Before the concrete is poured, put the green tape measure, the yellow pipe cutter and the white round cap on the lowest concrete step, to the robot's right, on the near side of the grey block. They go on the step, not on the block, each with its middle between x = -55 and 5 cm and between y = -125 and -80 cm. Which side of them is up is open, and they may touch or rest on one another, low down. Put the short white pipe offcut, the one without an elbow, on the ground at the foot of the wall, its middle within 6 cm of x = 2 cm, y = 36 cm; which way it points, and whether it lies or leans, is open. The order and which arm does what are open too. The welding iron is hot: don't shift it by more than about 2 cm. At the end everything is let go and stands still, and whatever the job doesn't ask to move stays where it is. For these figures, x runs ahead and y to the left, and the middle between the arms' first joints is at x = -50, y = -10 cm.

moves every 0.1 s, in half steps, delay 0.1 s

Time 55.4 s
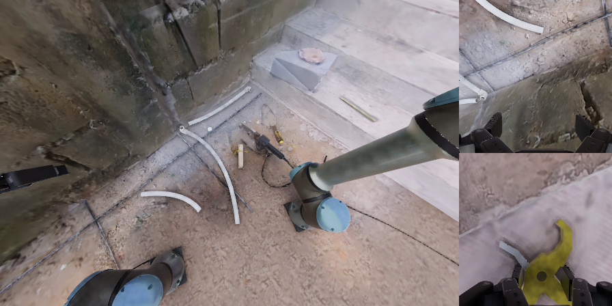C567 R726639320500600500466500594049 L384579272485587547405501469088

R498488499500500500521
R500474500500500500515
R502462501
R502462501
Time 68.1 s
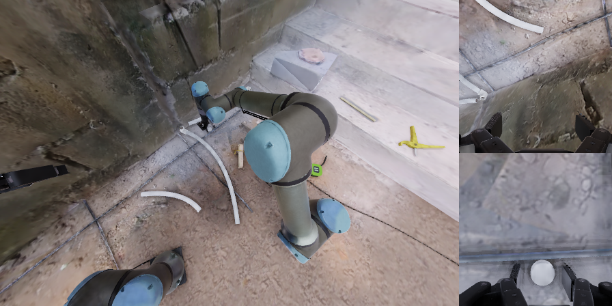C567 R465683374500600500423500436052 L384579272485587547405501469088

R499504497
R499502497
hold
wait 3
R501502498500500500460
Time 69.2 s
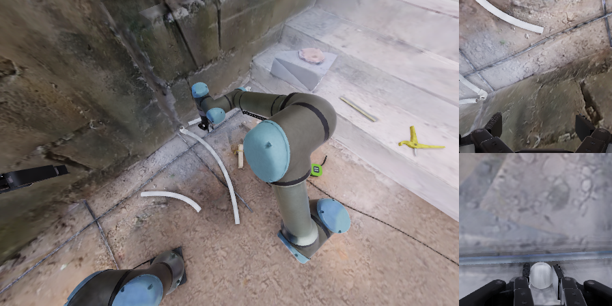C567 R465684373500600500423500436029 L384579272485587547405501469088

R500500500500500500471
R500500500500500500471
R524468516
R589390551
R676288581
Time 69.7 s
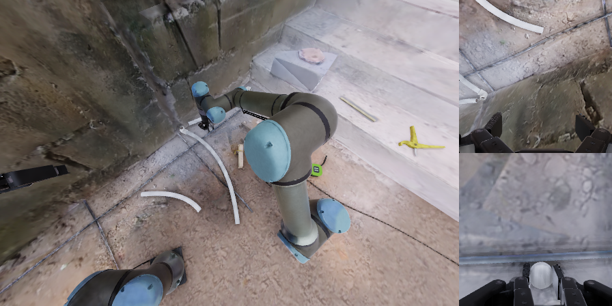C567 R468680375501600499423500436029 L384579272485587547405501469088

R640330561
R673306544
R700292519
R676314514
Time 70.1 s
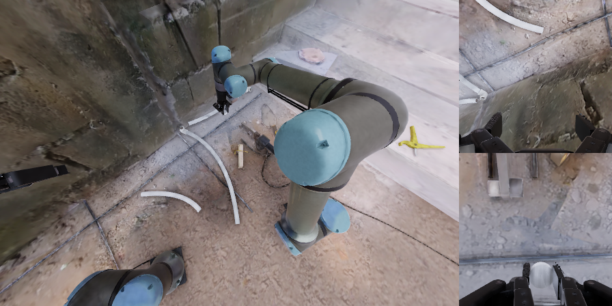C567 R497647385501600499423500436029 L384579272485587547405501469088

R640356490
R595406484
R580420485
R518480495
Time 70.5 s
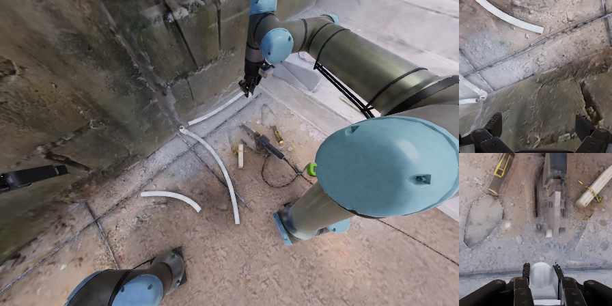C567 R524620384500600499423500436029 L384579272485587547405501469088

hold
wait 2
R517496507500504500490
R565494527500514500490
R636488549500530500490
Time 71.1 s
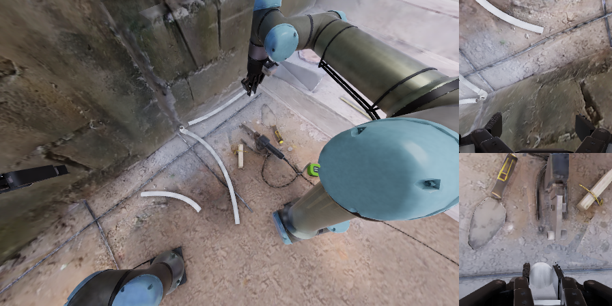C567 R527619385500600499422500438029 L384579272485587547405501469088

R706484565502546501490
R762480562500558500490
R802478545500568500490
R703484522500544500490
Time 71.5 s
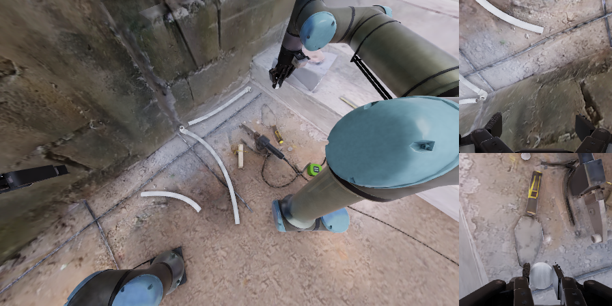C567 R565616396500600499407500463029 L384579272485587547405501469088

R711482502502546501490
R741482480500552500490
R712484479500548500490
R694486463500544500490
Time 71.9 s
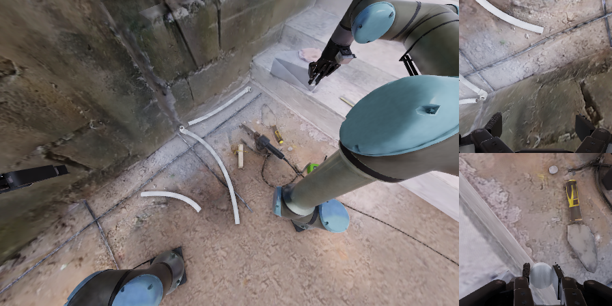C567 R608613396500600500400500495029 L384579272485587547405501469088

R697484447500546500490
R745482422500556500490
R680484427500544500490
R612488450501526498490
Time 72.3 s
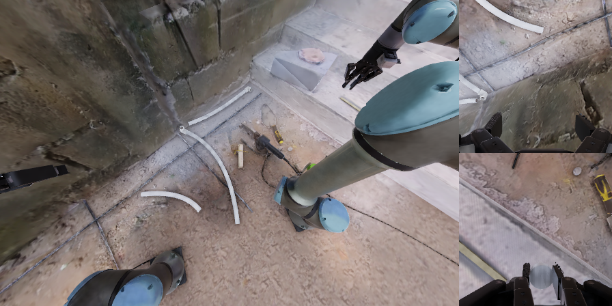C567 R645611386500600499403500525029 L384579272485587547405501469088

R548494475500512500490
R510496495
R500498500
hold
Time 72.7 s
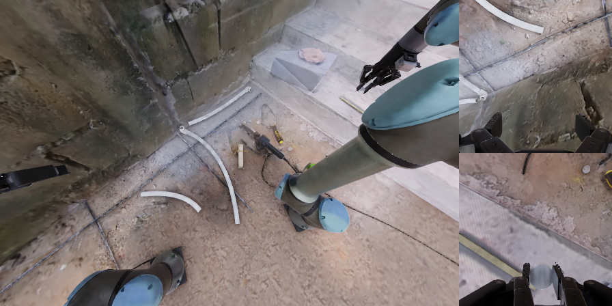C567 R655610381500600499405500533029 L384579272485587547405501469088

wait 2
R516510516500506500490
R552542554500522500490
R597586598500542500490
R621622620500554500490
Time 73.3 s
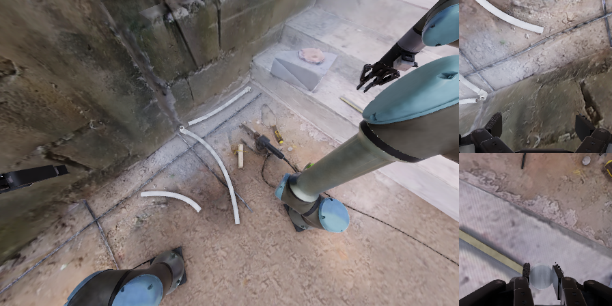C567 R661614387500600500409500540029 L384579272485587547405501469088

R616630610500552500490
R581600574500536500490
R540552534500516500490
R510516507
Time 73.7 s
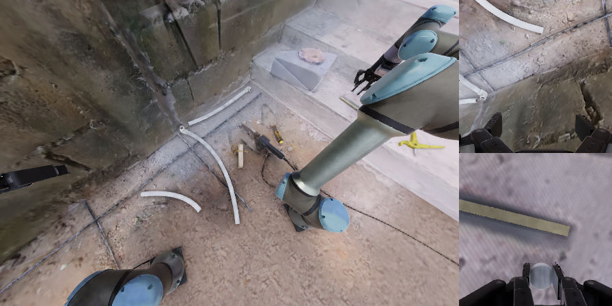C567 R678634404500600500423500564029 L384579272485587547405501469088

hold
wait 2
R503512499
R503530499
R501538498
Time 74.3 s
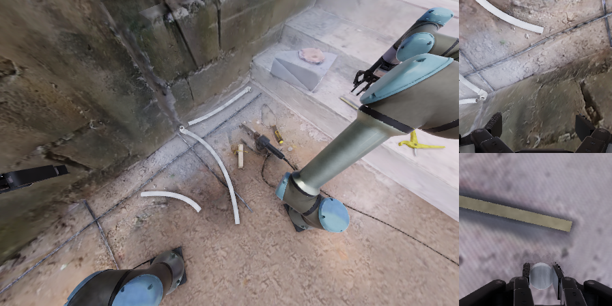C567 R679635405500600500424500565029 L384579272485587547405501469088

R500526500
R500510500
hold
hold
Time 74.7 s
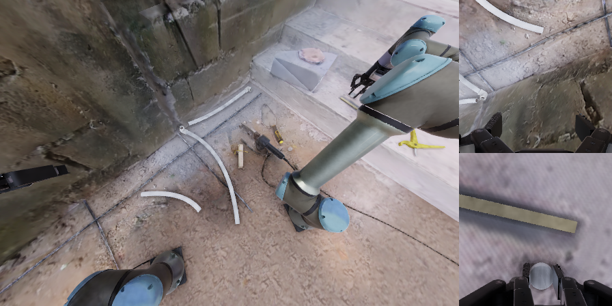C567 R679639405500600500424500565029 L384579272485587547405501469088

hold
R500500500500500500540
R500498500500500500540
R500486500500500500540
R500476500500500500540
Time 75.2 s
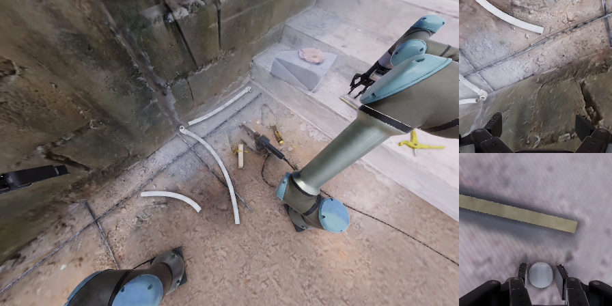C567 R679639405500600500424500565043 L384579272485587547405501469088

R500466500500500500537
R500462500500500500524
R500460500500500500511
R500464500
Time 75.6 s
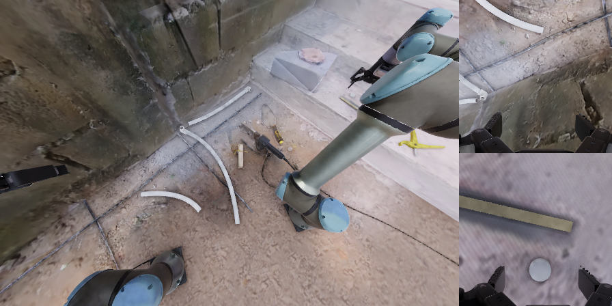C567 R679634405499600499424500565086 L384579272485587547405501469088

R500478500
R500488500
R500496500
R500496500
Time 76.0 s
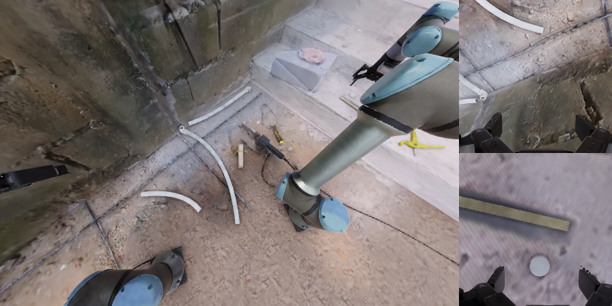C567 R679631405499600499424500565087 L384579272485587547405501469088

R500496500
R500496500
R500496500
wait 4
R499498496
R497496482
R496496461500496500500
R493496437500494500500
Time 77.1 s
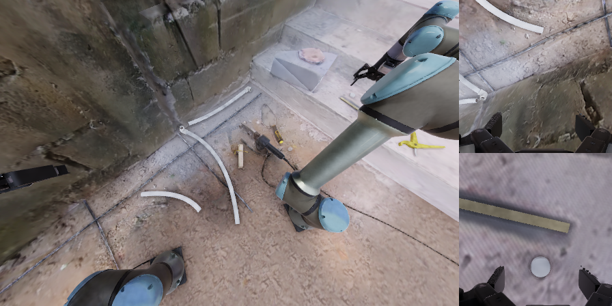C567 R679630403500600500424500564087 L384579272485587547405501469088

R487496416500492500500
R479496399500490500500
R472500384500488500500
R463506373500486500500
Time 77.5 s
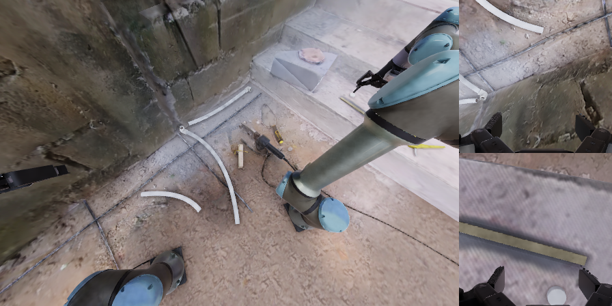C567 R676629387500600500420500560087 L384579272485587547405501469088

R454516362500486500500
R445524357500486500500
R434534351500486500500
R426544351500486500500
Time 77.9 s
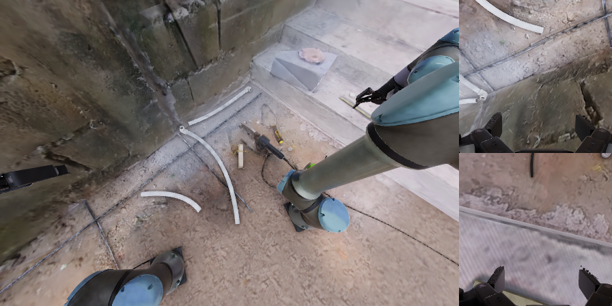C567 R667632362500600500415500553087 L384579272485587547405501469088

R418554355500486500500
R414562362500486500500
R411568371500486500500
R411572382500486500500
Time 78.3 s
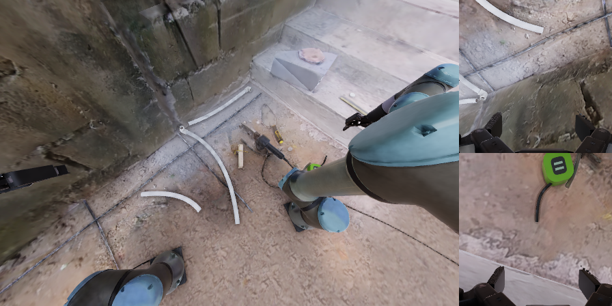C567 R652642335500600500411500545087 L384579272485587547405501469088

R416574394500488500500
R422572408500488500500
R432566424500490500500
R441556440500492500500
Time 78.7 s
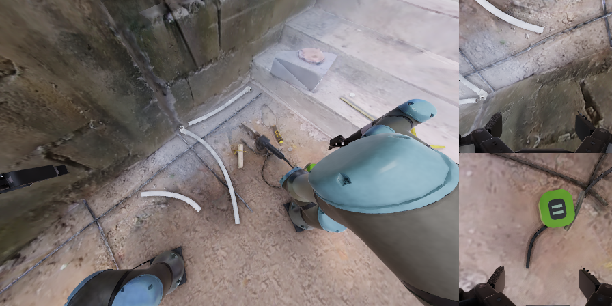C567 R637655317500600500407500538087 L384579272485587547405501469088

R458542455
R473528473500496500500
R489514488
R497504497
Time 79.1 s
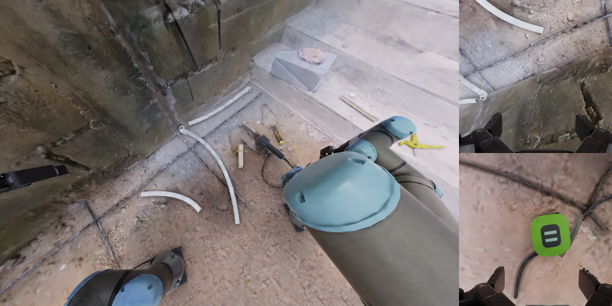C567 R630662309500600500406500534087 L384579272485587547405501469088

hold
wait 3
R490518491499494502500
R470552468499482502500
R452582447500472500500
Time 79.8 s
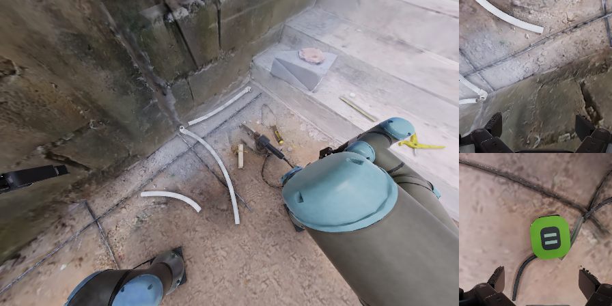C567 R629664308500600500405500532087 L384579272485587547405501469088

R453574450500474500500
R474540475500486500500
R494512494
hold
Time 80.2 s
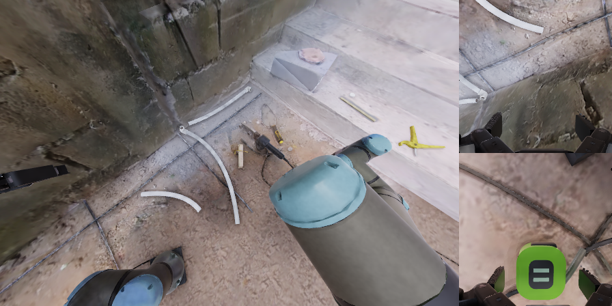C567 R622675301500600500402500519087 L384579272485587547405501469088

hold
hold
R500512500
R500532500
R500540500
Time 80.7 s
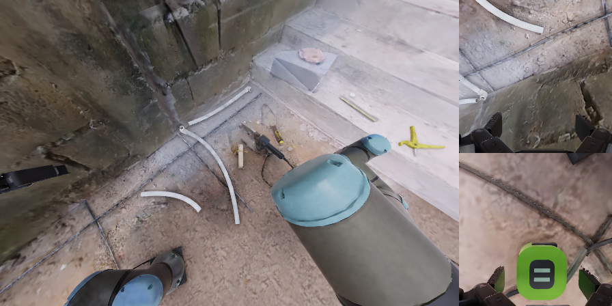C567 R622676301500600500402500519087 L384579272485587547405501469088

R500526500
R500508500
hold
hold
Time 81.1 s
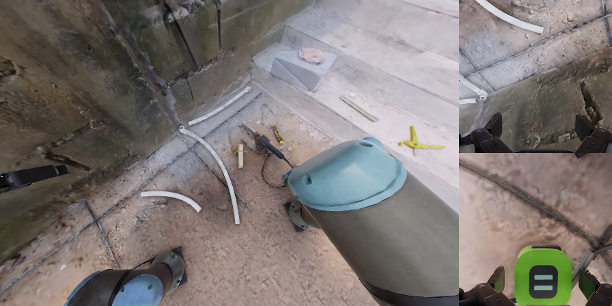C567 R623680301500600500402500519087 L384579272485587547405501469088

hold
R500500500500502500460
R500500500500502500460
R500500500500502500460
R500500500500500500460
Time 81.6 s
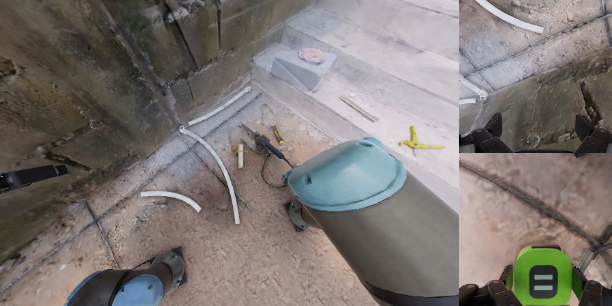C567 R622680301500600500402500520067 L384579272485587547405501469088

R500500500500500500460
R500500500500500500460
R504490508500494500460
R515462526500478500490
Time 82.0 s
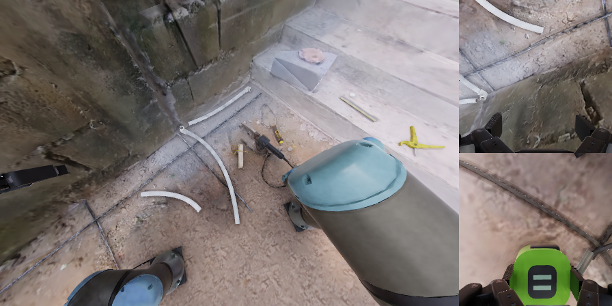C567 R622680301500600500402500520064 L384579272485587547405501469088

R528418551500454500490
R532378573500436500490
R522352583501424498490
R508340582501422498490
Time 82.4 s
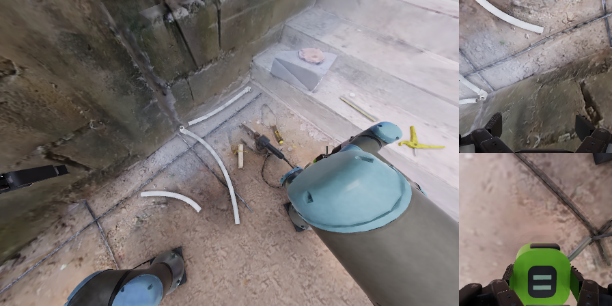C567 R627665310499600499400499490065 L384579272485587547405501469088

R492344571501428498490
R485366554500440500490
R486412531500460500490
R493460515500482500490
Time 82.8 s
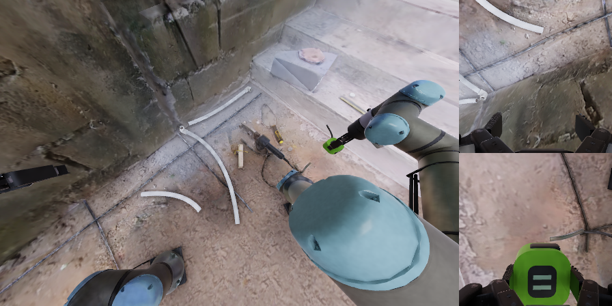C567 R626639322500600500414500450065 L384579272485587547405501469088

R499490504
hold
hold
hold
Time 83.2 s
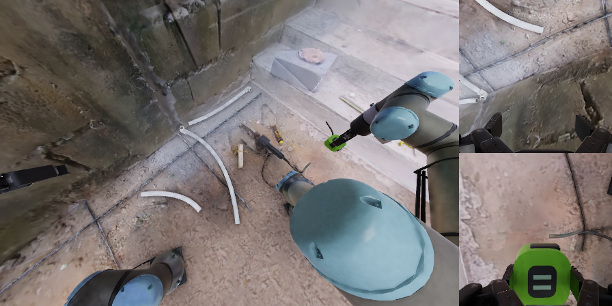C567 R625636323500600499416500446065 L384579272485587547405501469088

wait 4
R514494509
R554482528
R613468553
R671462569500498500490
R713468576
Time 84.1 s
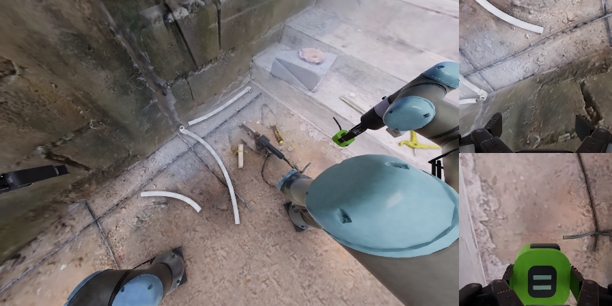C567 R638632329500600500416500446065 L384579272485587547405501469088

R736484568500496500490
R743504554
R726518534
R685526519499498502490
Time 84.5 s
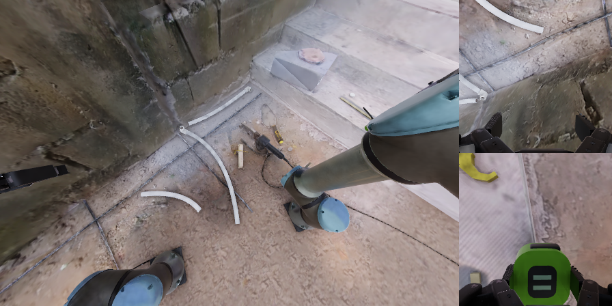C567 R681629341501600500417500444065 L384579272485587547405501469088

R619522508
R551512504
R511504499
hold
